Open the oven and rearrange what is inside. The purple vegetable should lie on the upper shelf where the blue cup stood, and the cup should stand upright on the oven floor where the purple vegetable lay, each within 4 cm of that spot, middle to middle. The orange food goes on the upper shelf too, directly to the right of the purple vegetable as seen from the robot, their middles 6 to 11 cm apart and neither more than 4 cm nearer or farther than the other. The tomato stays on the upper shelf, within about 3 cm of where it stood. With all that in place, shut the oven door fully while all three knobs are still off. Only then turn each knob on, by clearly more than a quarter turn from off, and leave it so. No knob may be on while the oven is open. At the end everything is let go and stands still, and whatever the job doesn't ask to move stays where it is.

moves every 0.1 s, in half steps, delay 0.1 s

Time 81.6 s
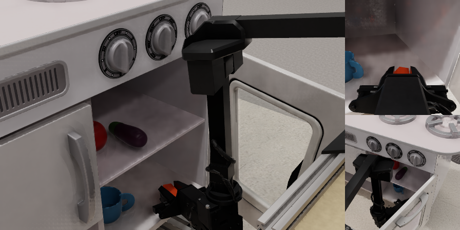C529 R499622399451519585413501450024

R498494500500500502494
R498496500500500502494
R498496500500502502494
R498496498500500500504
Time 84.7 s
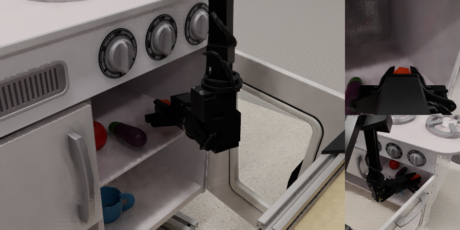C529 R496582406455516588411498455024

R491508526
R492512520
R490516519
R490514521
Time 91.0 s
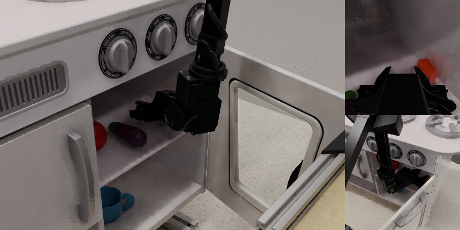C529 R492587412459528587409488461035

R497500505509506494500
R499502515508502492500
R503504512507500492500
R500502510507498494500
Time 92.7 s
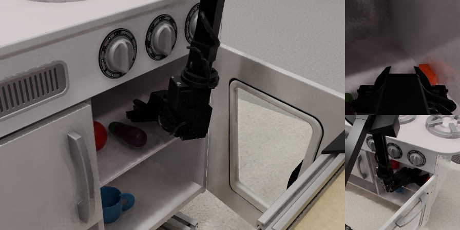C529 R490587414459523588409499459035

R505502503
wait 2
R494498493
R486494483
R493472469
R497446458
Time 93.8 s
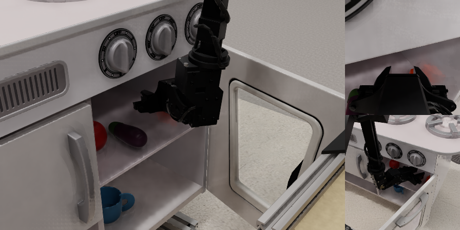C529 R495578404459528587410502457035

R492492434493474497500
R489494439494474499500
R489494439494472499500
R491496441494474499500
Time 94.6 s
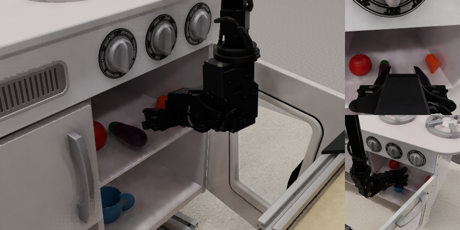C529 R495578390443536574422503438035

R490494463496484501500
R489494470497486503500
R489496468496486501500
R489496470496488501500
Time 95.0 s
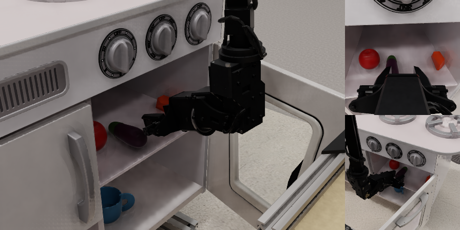C529 R495578386439538569426502433035

R489496470497488503500
R492496471497488503500
R490496475498490502500
R489494480498492502500
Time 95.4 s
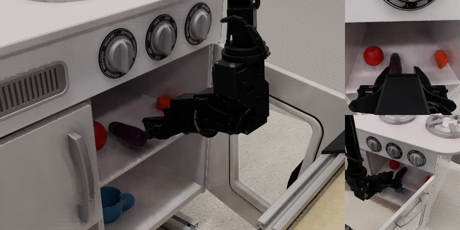C529 R495578384437539567428502431035

R489496480498492502500
R489496480498492502500
R490496482498492502500
R492496481498492502500
R493496487
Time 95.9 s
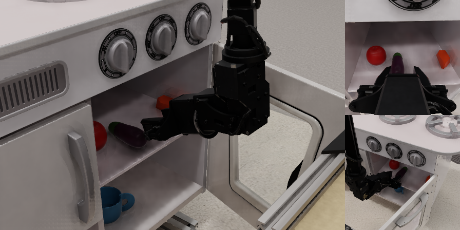C529 R494578383435539565429501429035

R494498493
R497498497
hold
hold
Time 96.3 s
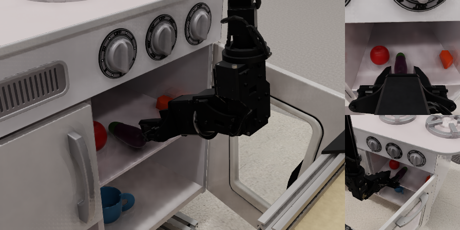C529 R494578382434539564430501428035

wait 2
R488522513500500500510
R480542521500500498510
R481544525500502500506
R487538525
R487530523
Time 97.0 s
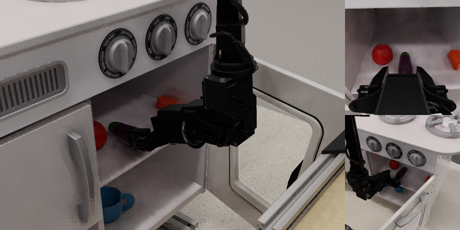C529 R489583384432537563432499427045

R486522519
R489522517
R495518513
R494512511
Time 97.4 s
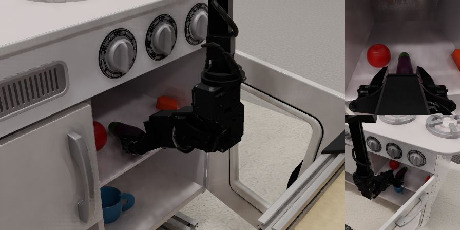C529 R487586387432536564431498428045

R494508511
R494508511
R494510511
R494510511
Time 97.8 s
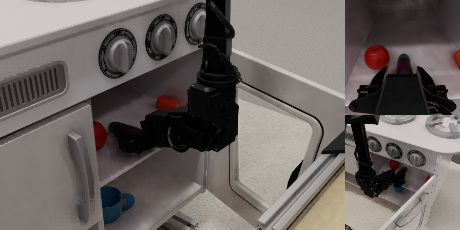C529 R485587389432537563431498427045

R494508511
R498508509
R501506506
R502508502
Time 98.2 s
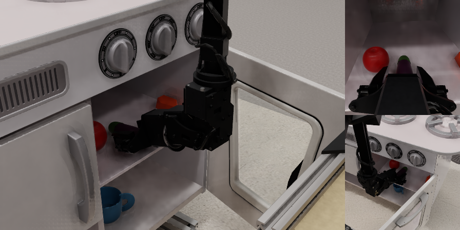C529 R484587390432536564431498428045

R501506504
R503506503
R502506502
R502506502
R500502502
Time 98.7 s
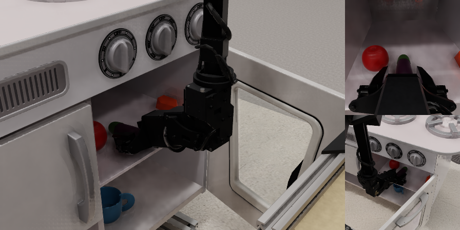C529 R484587390432537564431499427045

hold
hold
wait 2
R500500500500500500494
R500500500500500500494
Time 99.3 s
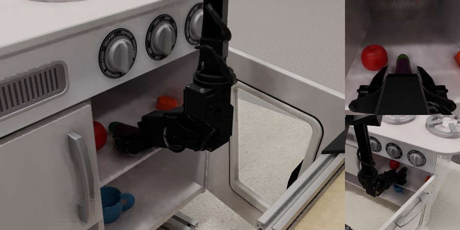C529 R484588390432537564431499428044

R500500502500500500488
R500500502500500500488
R500500500500500500488
R500500498500500500488
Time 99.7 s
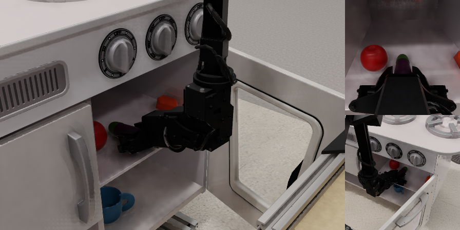C529 R484588390433537564431499428028

R502500498500500500488
R500500498500498500488
R500500500500500500488
R500500498500500500494
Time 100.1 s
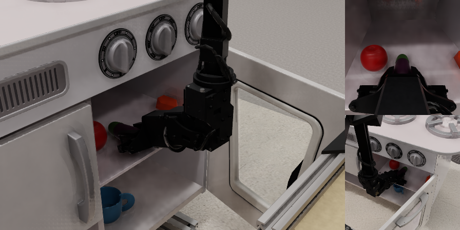C529 R484588390432537564431499427026

R502500500500500500494
R502486500500500500494
R504476501500500498504
R502482500
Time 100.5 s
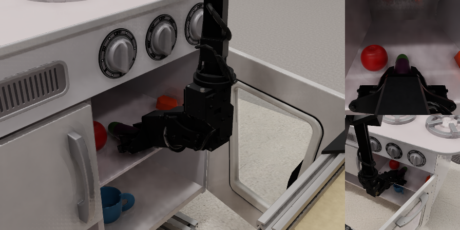C529 R485587390433538563431499427026

R498488500
hold
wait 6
R499496531502510500500
R501496561503518497500
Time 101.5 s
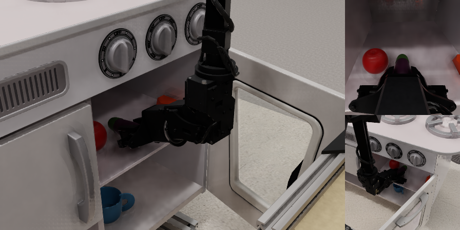C529 R485586391433539563431501427026

R501496549502514500500
R500494547502514502500
R500498547502516500500
R498498546504516501500
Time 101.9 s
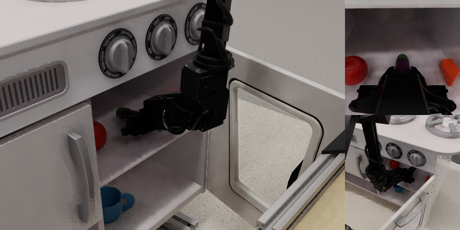C529 R485586400441539570425503434026

R501498533502510502500
R502502526500508500500
R499506525502508500500
R499506523502508502500
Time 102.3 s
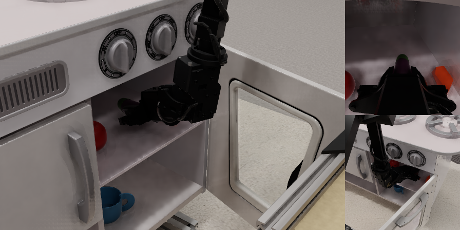C529 R485584407445538575421504439026

R500506518
R503508514500504498500
R502510510
R499512504
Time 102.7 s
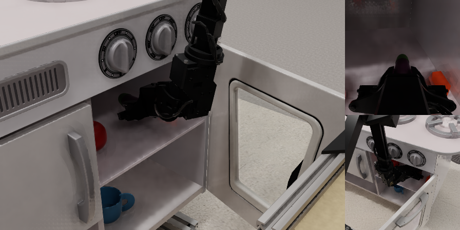C529 R485585409447537576419505441026

R501516504
R499514506
R499510504
R500506502
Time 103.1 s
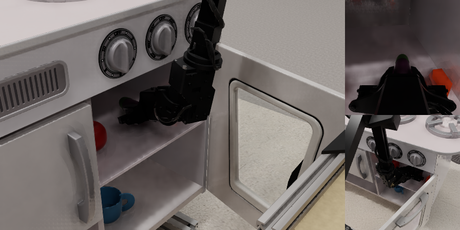C529 R485587410447538576419505442026

hold
hold
hold
hold
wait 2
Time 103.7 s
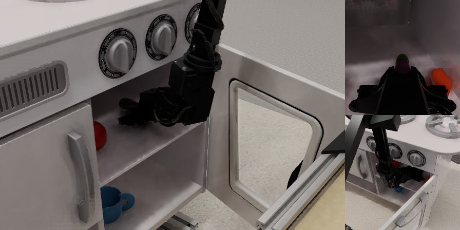C529 R485588410447538576419505442026

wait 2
R500502502
R503504503
R503502503
R504504501
hold
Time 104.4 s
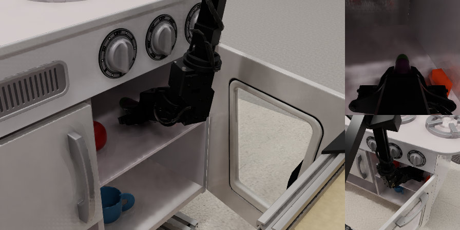C529 R485588411448537577419505442026

hold
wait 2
R502500498500500500514
R502496498500502500514
R513490477500502500509
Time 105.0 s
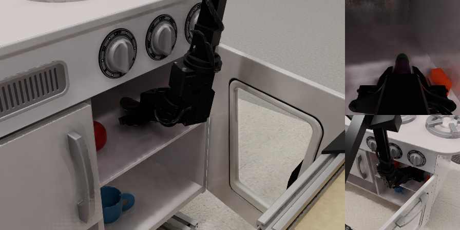C529 R485588411448537577419505442034

R523482454
R532472442498498498500
R529466436498494498500
R522464450
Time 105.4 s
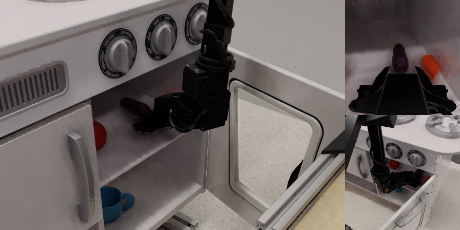C529 R493586402449540576419506442039

R530452448494492499500
R540434440489486498500
R545422435487482497500
R545420435487478497500
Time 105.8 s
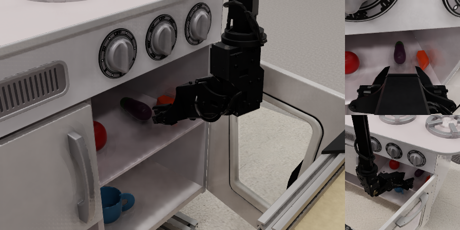C529 R502575391446545571422505438039

R544426441487480497500
R543432445487482499500
R523458466492488502500
R505482487
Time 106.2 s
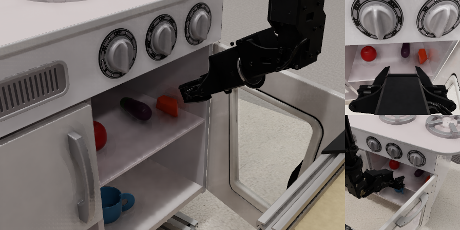C529 R509562382439550561429501429039

R497496495
R499498494
R499496494
R499498494
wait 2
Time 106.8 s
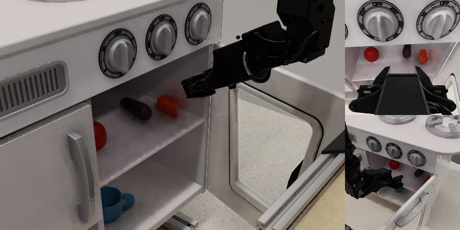C529 R509562382439551560430500429039

hold
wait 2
R488518519504504501500
R476538540509506502500
R478536538507506503500
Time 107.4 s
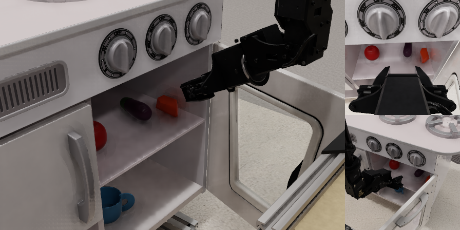C529 R507566383438551560431501428039

R478536540507508505500
R471540545511510506500
R473542543511510504500
R473544543511510504500
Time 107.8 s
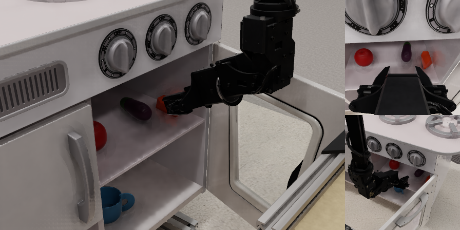C529 R502573389439546565428502431039

R469548546511510506500
R476544542511510504500
R477536544509508502500
R473532545506506501500
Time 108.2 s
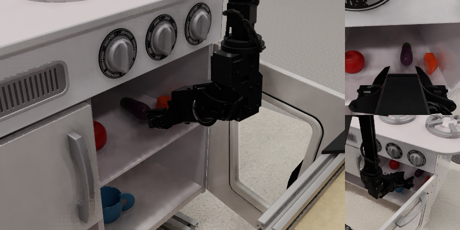C529 R496581396440540569425503434039

R481520535504506501500
R482516531
R482516531
R488512529
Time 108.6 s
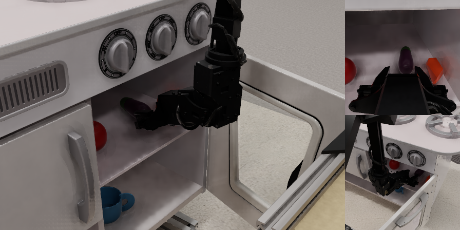C529 R490585403442538572423503436039

R489506525
R489506523
R490504521
R495502515
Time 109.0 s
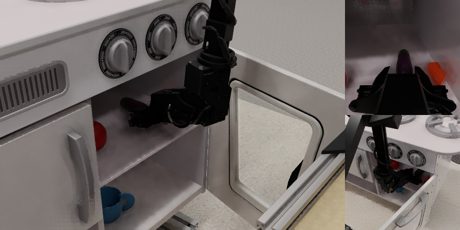C529 R488586407443537573422503438039

R495502515
R495502513
R495502513
R495502515
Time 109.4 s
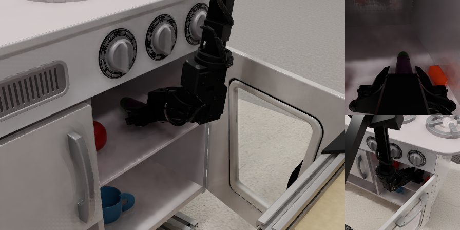C529 R487587408443537573422503438039

R495502515
R497502513
R498502509
R501502506
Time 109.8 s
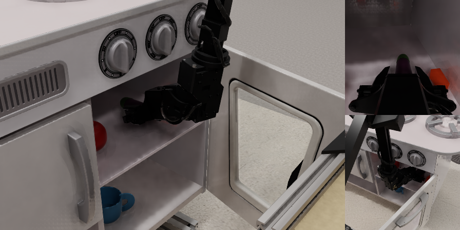C529 R486587410443537573422503438039

R501500506
R499500506
R501500506
R503502503
hold
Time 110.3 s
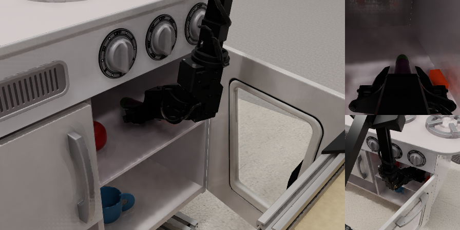C529 R486587410443537573422503438039

hold
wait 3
R500500500500500500494
R498500500500500500494
R498498500500500500488
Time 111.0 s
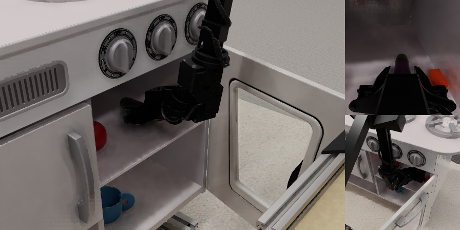C529 R486587410443537574422504438034

R500500500500500500488
R502500500500500500488
R500500500500500500488
R500500498500500498488
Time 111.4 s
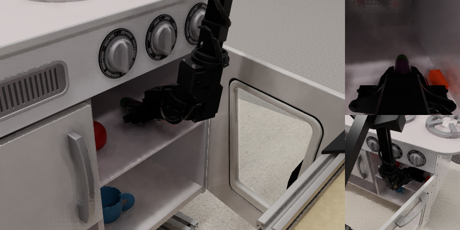C529 R486587410443537574422504438027

R500500500500500500494
R500502500500500500494
R495498497500500500494
R494500493500500500504
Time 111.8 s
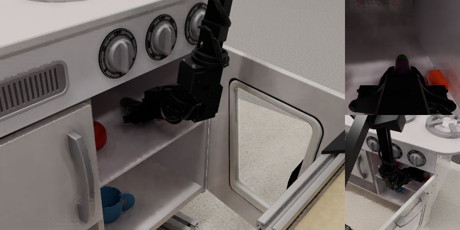C529 R486587410443537574422504438026

R492500493
R495500495
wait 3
R495502497
R493502495
R495502495
hold
hold
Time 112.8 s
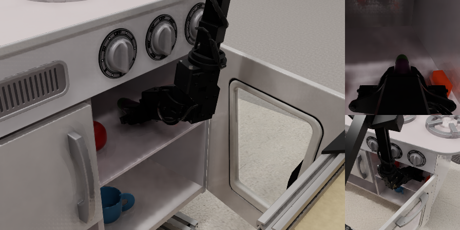C529 R485587410443537574422504438026

hold
R503500505
R506500509
R506500507
R503500503
hold
hold
hold
R502500502
R503500503
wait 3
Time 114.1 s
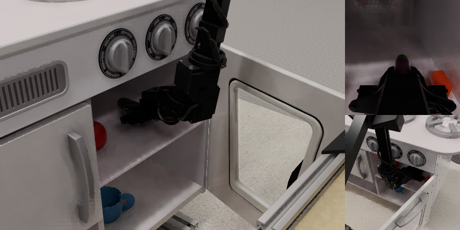C529 R485587410443537573422504437026

hold
hold
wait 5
R500498500500500500518
R500498500500500500518
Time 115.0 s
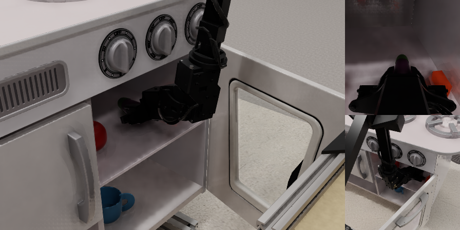C529 R485587410443537574422504438031

R500500500500500500512
hold
R497498497
R497498497
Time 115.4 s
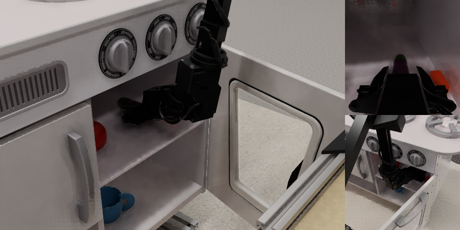C529 R486587411444537574422504438043

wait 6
R500496492
R500490484
R514486470
R524480460
R535472453498500500500
R543468452496500501500
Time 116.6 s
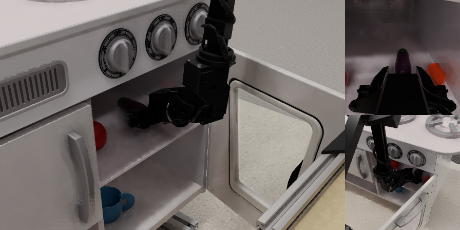C529 R490585403443539572423505437043

R535472462
R545454461491500496500
R560432458485498495500
R567412459481496496500
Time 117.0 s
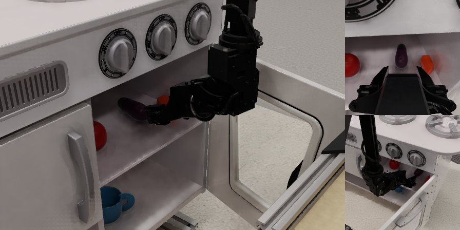C529 R500575395444544570423504436043

R571414460478498495500
R566416473483500496500
R564420486485502497500
R569430507487502499500
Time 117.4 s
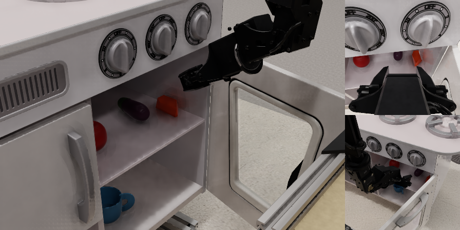C529 R512560388444557561425496434043

R575438522491502498500
R579460534492510493500
R575476535494512493500
R573486533492510493500
